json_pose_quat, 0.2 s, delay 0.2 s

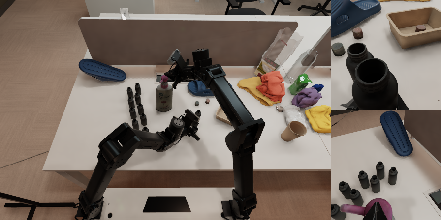R 513 3 277, 37 82 -43, 91 -41 0, 0. L 386 -146 64, 63 -69 -35, -74 -68 1, 30. Camera -85 21 863, 57 -2 -82, 0 -100 2
{"right": {"position": [0.513, 0.003, 0.277], "rotation": [0.290, -0.710, -0.461, -0.446], "gripper": 0.000}, "left": {"position": [0.386, -0.146, 0.064], "rotation": [0.233, 0.753, -0.328, 0.521], "gripper": 0.030}}

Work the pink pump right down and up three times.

{"left": {"position": [0.387, -0.164, 0.039], "rotation": [0.243, 0.742, -0.337, 0.527], "gripper": 0.000}}
